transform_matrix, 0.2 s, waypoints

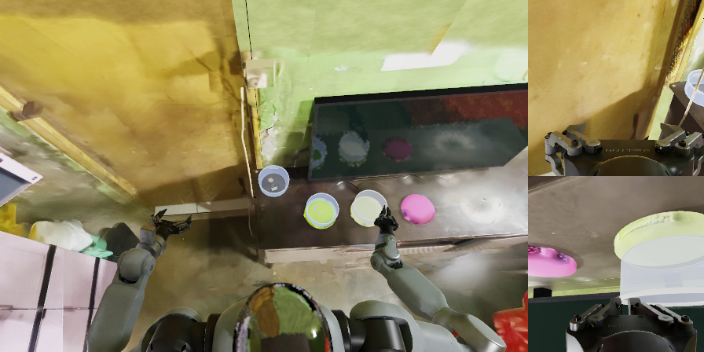R 460 -510 83, 85 -31 -43, 34 94 0, 10. L 421 346 233, 78 -20 -60, -26 -97 0, 102. Camera 35 16 1336, 43 0 -90, -3 -100 -1
right matrix: -0.405 0.344 0.847 0.460 0.150 0.939 -0.310 -0.510 -0.902 0.002 -0.432 0.083; gripper: 0.010
left matrix: 0.577 -0.258 0.775 0.421 -0.157 -0.966 -0.205 0.346 0.802 -0.004 -0.598 0.233; gripper: 0.102

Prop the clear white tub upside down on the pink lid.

right matrix: -0.400 0.342 0.850 0.462 0.149 0.940 -0.308 -0.510 -0.904 0.004 -0.427 0.105; gripper: 0.000
